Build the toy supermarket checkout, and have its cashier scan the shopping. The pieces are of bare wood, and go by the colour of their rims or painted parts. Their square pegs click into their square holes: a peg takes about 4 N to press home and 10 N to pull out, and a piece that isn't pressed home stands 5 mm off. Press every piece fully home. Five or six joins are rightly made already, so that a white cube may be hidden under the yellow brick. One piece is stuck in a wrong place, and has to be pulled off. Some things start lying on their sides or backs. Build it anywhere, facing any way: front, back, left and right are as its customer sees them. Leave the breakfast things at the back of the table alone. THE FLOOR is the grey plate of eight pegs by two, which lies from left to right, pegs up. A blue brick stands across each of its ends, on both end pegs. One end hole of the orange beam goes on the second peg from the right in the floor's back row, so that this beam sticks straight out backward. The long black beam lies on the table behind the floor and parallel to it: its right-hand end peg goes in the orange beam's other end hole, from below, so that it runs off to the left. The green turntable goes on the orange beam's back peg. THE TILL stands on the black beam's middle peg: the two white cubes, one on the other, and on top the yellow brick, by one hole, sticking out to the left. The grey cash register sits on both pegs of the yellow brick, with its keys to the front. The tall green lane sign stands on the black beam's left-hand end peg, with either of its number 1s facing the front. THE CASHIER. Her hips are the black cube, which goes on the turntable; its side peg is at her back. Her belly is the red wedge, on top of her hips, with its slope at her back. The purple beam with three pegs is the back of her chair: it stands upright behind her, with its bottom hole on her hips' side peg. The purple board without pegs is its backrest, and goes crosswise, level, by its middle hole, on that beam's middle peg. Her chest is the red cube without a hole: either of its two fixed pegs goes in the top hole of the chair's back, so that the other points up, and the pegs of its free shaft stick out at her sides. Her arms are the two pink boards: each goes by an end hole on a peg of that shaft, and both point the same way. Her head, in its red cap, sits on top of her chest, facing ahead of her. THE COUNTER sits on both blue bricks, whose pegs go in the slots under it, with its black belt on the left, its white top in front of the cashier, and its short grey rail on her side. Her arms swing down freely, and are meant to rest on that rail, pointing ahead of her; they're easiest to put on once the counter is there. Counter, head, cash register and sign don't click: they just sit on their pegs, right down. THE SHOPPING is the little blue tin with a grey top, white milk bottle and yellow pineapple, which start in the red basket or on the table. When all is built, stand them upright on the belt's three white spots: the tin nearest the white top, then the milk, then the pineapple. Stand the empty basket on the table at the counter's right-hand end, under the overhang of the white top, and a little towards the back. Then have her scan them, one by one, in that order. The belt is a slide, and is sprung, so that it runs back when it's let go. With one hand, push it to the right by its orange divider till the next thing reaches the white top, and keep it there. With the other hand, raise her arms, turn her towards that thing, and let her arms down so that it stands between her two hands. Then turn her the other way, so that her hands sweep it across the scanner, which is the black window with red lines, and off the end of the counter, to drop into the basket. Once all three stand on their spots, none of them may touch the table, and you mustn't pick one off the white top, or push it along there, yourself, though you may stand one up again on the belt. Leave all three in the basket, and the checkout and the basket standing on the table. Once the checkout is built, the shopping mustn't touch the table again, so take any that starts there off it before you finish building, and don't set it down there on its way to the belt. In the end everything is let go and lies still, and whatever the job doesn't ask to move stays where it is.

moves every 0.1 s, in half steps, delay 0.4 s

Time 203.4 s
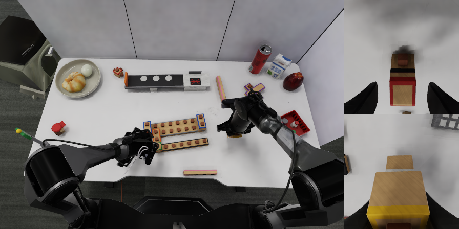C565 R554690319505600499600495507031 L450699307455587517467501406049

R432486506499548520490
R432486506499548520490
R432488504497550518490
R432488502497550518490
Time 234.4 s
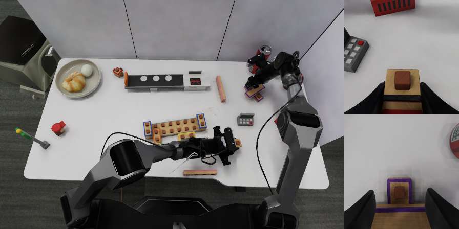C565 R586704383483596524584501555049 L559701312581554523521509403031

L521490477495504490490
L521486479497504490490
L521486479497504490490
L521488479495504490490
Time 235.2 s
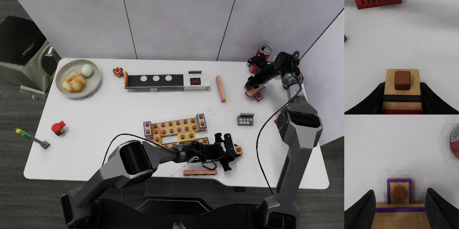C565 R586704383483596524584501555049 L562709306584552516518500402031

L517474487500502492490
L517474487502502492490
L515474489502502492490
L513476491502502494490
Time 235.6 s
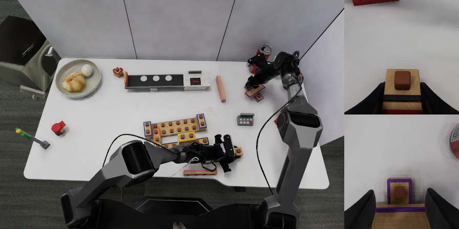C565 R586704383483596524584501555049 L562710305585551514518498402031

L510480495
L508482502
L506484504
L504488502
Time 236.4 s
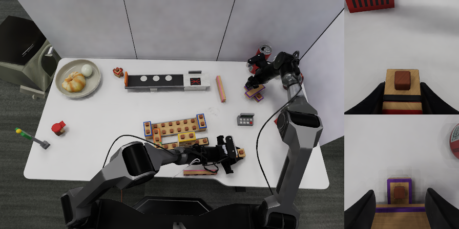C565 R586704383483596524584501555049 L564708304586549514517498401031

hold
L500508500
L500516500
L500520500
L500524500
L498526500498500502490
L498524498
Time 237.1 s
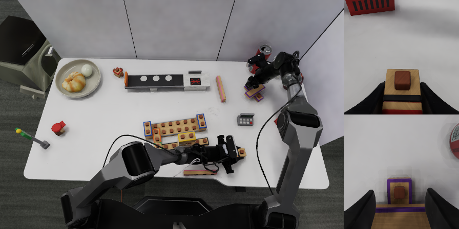C565 R586704383483596524584501555049 L564707304586548514517498401031

L498518500
L498514500
L500512500
L500512500
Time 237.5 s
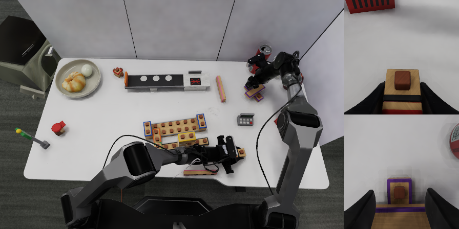C565 R586704383483596524584501555049 L564709304586548514517498401031

L498514500498500502516
L498512500498500502516
L498508500498500502512
L498504500
L498504500
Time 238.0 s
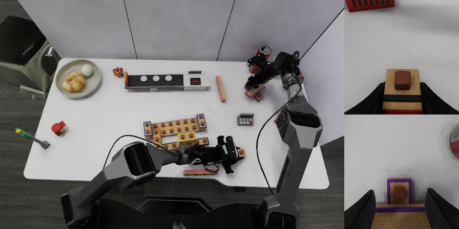C565 R586704383483596524584501555049 L564710304586549514517498401032

L498504500
L490498503
L482492505502498500500
L468484502
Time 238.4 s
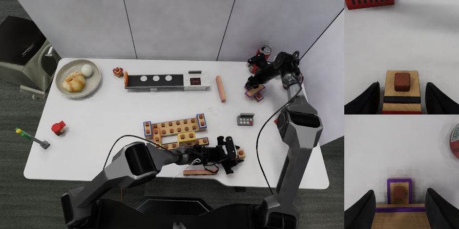C565 R586704383483596524584501555049 L564710304586549513517498401045

L458474499
L444462495
L432454494
L451440517504494500500
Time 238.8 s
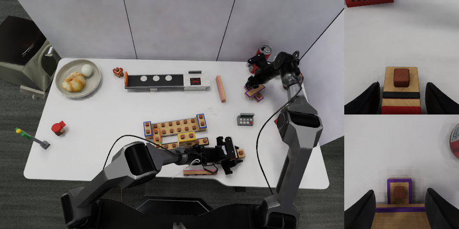C565 R586704383483596524584501555049 L563711303586550513516498401045

L478430539508490500500
L495424554512486499500
L497448542510490501500
L491456551508488504500
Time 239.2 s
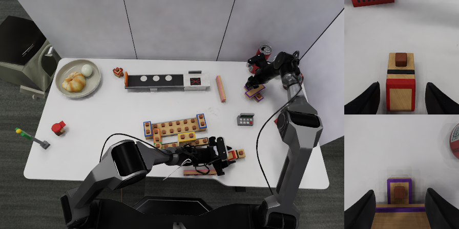C565 R586704383483596524584501555049 L555707302586550513516498401045

L486456563508484506500
L481450575510480505500
L483460557508484504500
L480464559508484506500
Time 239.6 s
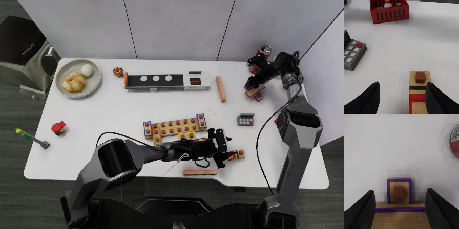C565 R586704383483596524584501555049 L554695308586548520522503402045

L474466568506482508500
L469462578506480508500
L474468560504484506500
L468472560504484506500
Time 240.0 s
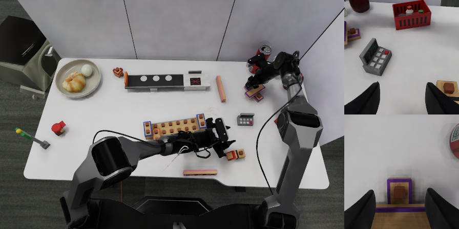C565 R586704383483596524584501555049 L552690318583548529529508405045

L464474566504482508500
L459472577504480508500
L467476558502484506500
L461478558502484506495
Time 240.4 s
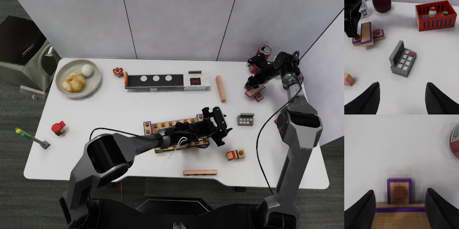C565 R586704383483596524584501555049 L549686328579549537537512408045

L456480563500482508495
L448476571501480510500
L459480553500486508500
L455484553500486508500
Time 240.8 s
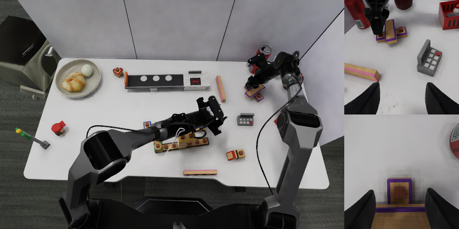C565 R586704383483596524584501555049 L544683339573551546545515412044

L449486557498484508500
L442486566497482510500
L453488549498486506500
L451492547496488506500
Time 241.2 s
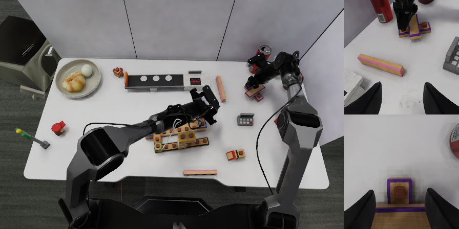C565 R586704383483596524584501555049 L538681348566554552552518416041

L445494551494486508500
L437494558495484510500
L451496543494488506500
L446504541494488508500
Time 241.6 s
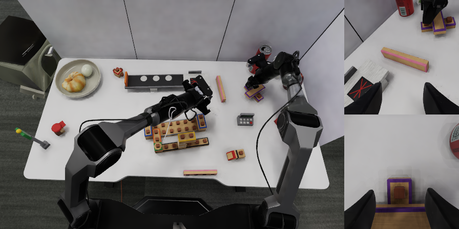C565 R586704383483596524584501555049 L531679358560556557558520421041

L441506544493488508500
L433506550491486511500
L448506537493488508500
L444510535492488506495
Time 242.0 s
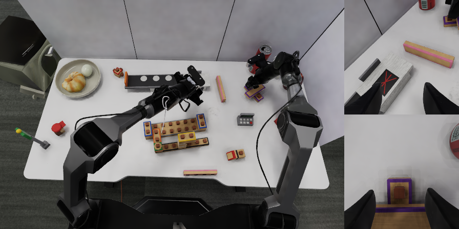C565 R586704383483596524584501555049 L523677366554558561562521425041

L438512536490488507495
L429512544489488509500
L444510533490490507500
L442510530490492507500
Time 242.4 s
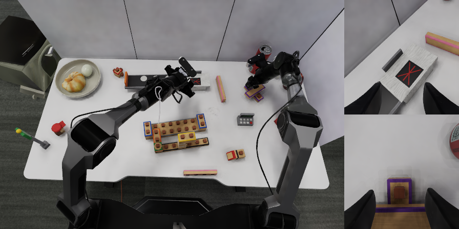C565 R586704383483596524584501555049 L514677374547562563567522429040

L438512530488490505500
L428514534486490507500
L443512525488492505500
L441512522488494505500
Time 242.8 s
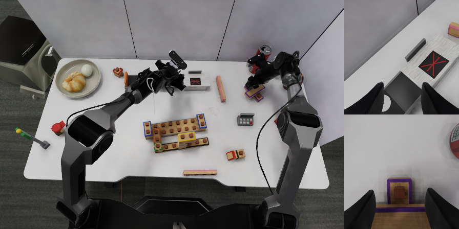C565 R586704383483596524584501555049 L505678381541565564570522432036

L435514524488494503500
L426514529486492503500
L443512519490494503500
L441514518488494501500
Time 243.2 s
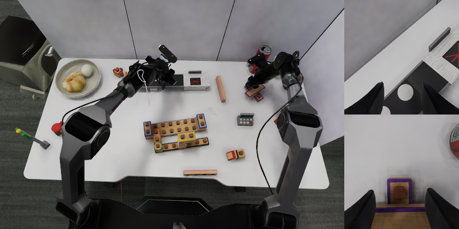C565 R586704383483596524584501555049 L494679387535570563574520436036

L437514518488496501500
L427516520486496501500
L443512514488496501500
L441514512488496499500
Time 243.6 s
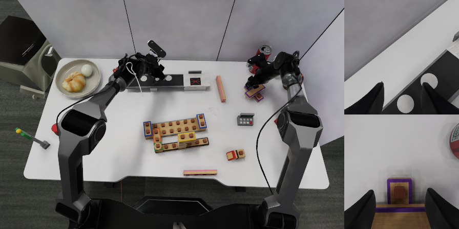C565 R586704383483596524584501555049 L483681392532573561576519438036

L435514512488496497500
L425516513488498497500
L442514508490498499500
L442514508490498497500
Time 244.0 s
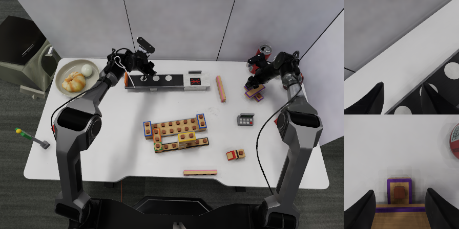C565 R586704383483596524584501555049 L473682396529576558578516440036

L438514506490498495500
L428518506488500495500
L444514503490500495500
L442514502492500494500
